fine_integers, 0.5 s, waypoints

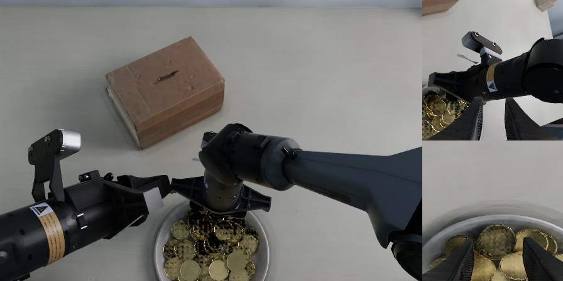R 197 -13 33, -3 5 -100, -15 -99 -5, 42. L 156 68 246, 55 -60 -58, -10 -74 67, 18. Camera 4 -8 663, 47 2 -88, 3 -100 0
19710,-1317,3342,-30803,2370,508,4162,15644,6768,24588,22882,1556,7413,1829

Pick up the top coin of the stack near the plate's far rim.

19876,-1293,2209,-30747,2361,533,4075,15612,6783,24615,22886,1526,7445,1819
